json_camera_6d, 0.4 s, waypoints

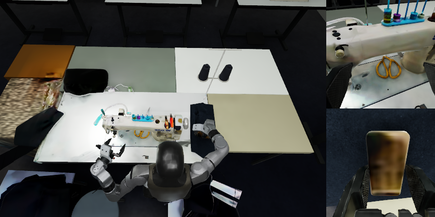R 285 184 1168, 0 49 87, 21 -85 48, 41. L -250 186 906, 36 -64 67, 93 32 -20, 82. Camera 1145, 2 -49 -87
{"right": {"position": [0.285, 0.184, 1.168], "rotation": [-0.977, -0.182, 0.107, 0.211, -0.850, 0.482], "gripper": 0.041}, "left": {"position": [-0.250, 0.186, 0.906], "rotation": [0.090, -0.697, -0.711, 0.927, 0.320, -0.196], "gripper": 0.082}}

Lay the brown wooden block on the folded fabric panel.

{"right": {"position": [0.293, 0.175, 1.171], "rotation": [-0.956, -0.252, 0.151, 0.294, -0.833, 0.468], "gripper": 0.020}, "left": {"position": [-0.250, 0.186, 0.906], "rotation": [0.091, -0.697, -0.711, 0.927, 0.321, -0.196], "gripper": 0.082}}
